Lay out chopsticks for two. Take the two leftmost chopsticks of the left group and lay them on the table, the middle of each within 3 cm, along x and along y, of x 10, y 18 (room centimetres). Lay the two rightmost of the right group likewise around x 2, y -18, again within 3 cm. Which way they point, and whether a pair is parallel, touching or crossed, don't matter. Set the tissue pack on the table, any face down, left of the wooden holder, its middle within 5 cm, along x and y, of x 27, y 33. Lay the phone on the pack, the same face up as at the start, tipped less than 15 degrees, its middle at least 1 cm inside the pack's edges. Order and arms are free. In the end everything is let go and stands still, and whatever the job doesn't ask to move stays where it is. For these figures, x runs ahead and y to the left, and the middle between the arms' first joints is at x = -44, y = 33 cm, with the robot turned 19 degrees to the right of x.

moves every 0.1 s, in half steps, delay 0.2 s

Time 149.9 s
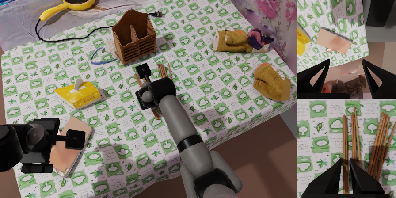C562 R500701360483590540591500541022e536637268 L435665298498600501503501400089e383577244

R494504498500500500493
R497508497
R497490497
R499476497
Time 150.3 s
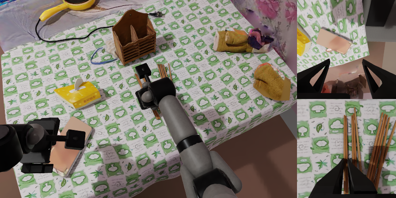C562 R499701360483590540591500541010e536637268 L435665298498600501503501400089e383577244

R500466500
R502464501
R504476502
R505488504
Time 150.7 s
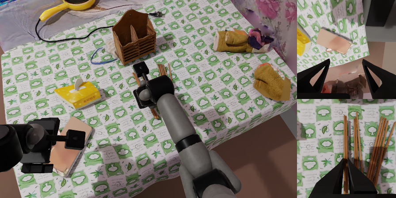C562 R498698359482590539591500541010e535638268 L435665298498600501503501400089e383577244

R507496503
R506496502
R506496502
R507496503
R505496504
R503498503
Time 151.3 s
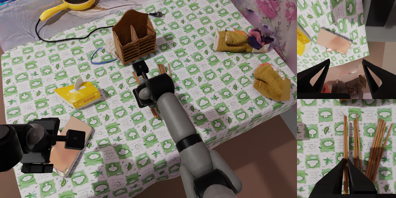C562 R498696359482590539591499542010e536638268 L435665298498600501503501400089e383577244

R500500500
hold
R476494501
R452490501
R409488500
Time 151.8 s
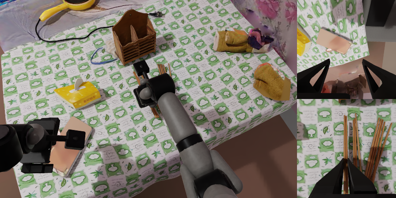C562 R498696359483590539591499541010e535637268 L435665298498600501503501400089e383577244

R386490497
R392502498
R403512498
R442528499e446500499
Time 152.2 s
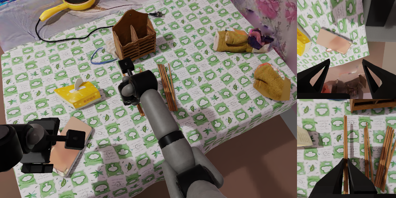C562 R483694360483590540592500540010e525637270 L435665298498600501503501400089e383577244

R470536500e464506493
R481534494
R489528491
R493514497499498502514
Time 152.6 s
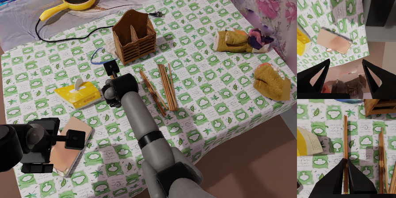C562 R474699360484590541591498541010e516636271 L435665298498600501503501400089e383577244

R493506497500498504512
R492502499501498503509e492508492
R494502498e492506494
R493504495
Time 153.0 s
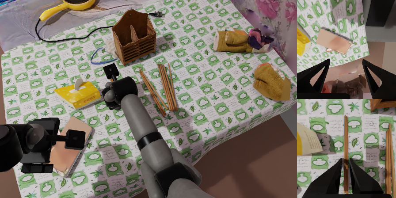C562 R474701359483590540591499541020e515636271 L435665298498600501503501400089e383577244

R491502496
hold
hold
R496500498
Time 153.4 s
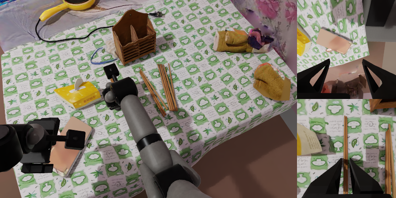C562 R474701360483590540591499541020e515637270 L435665298498600501503501400089e383577244

R496502498
hold
hold
hold
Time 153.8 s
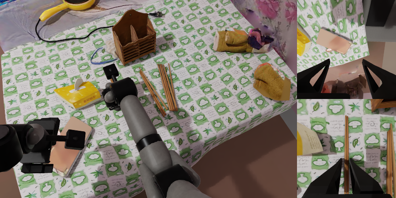C562 R473701359482590540591499542021e515637270 L435665298498600501503501400089e383577244

hold
R503482499
R506464500
R534460508504506502500
R561472510506508500500
R601482512507512499500
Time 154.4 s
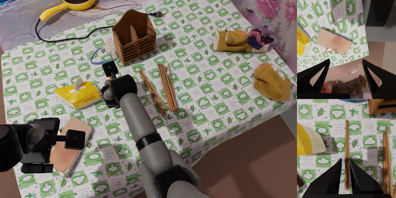C562 R473696360481589540591500541021e516638270 L435665298498600501503501400089e383577244

R633484515508518501500
R645478518510518502500e563528470
R637478515510516502500
R627478513510516502500
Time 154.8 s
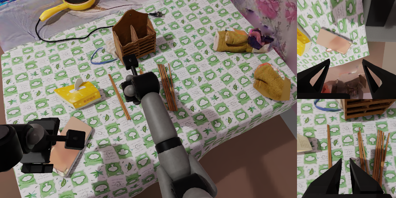C562 R492690363483586548594500533021e525642266 L435665298498600501503501400089e383577244

R625478514510516502500
R593496511508512501500
R566512508506508500500
R530542502
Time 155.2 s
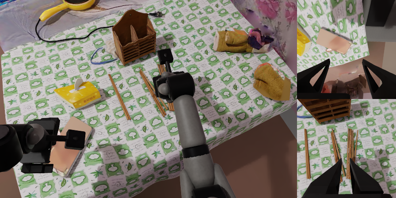C562 R517686367488582556597499523021e535645262 L435665298498600501503501400089e383577244

R511560500
R507564494
R502550494
R502522501
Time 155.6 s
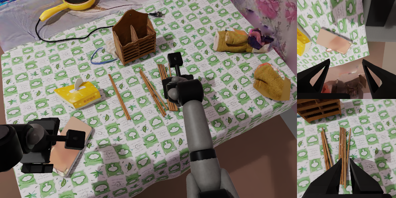C562 R522693368488581558598500521021e537645260 L435665298498600501503501400089e383577244

R499504502
hold
hold
R494506500
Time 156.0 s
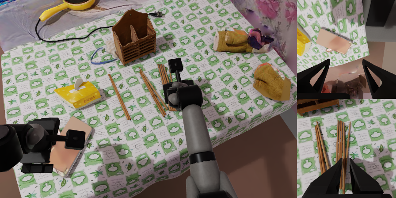C562 R523698367488581557598500520021e537646259 L435665298498600501503501400089e383577244

R487512499
R492516499
R499518497
R501512498
R500508500
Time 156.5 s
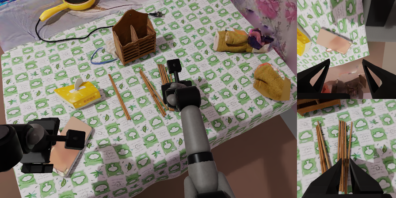C562 R522699367488581558598500520021e536646259 L435665298498600501503501400089e383577244

R500504500500500500479
R501502498500500500479
R501502498501500498491
R503504499499500497495
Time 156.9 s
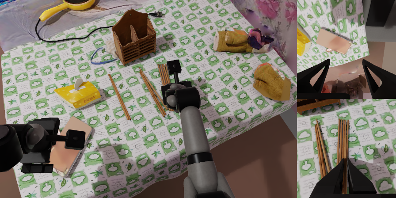C562 R522700367488581558598500520007e536646259 L435665298498600501503501400089e383577244

R501490498498500499495
R501474498500500500495
R500464500
R501458503
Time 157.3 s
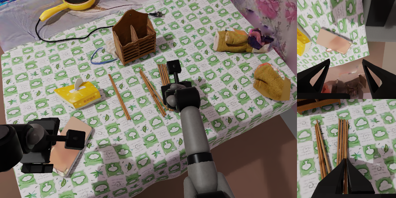C562 R522699367488581557598500520006e536646259 L435665298498600501503501400089e383577244

R504476502
R505486504
R503492503
R503494503
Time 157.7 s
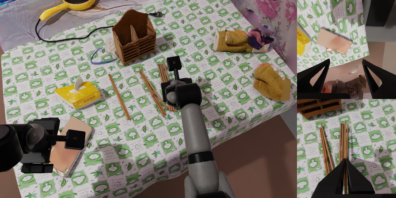C562 R521695367488581558598501520006e536646259 L435665298498600501503501400089e383577244

R503494503
R504496502
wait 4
R521496502
R544492503500498500495
R578488507500494500495
